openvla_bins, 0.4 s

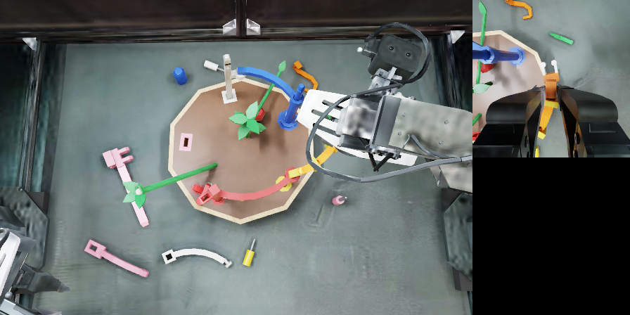R 156 -35 546, 9 -4 100, 92 39 -6, 10. L -236 188 480, 47 37 80, 36 -91 21, 24. Camera 718, -1 -22 -98

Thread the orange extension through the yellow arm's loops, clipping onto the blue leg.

128 128 128 128 128 128 0 128 128 128 128 128 128 98
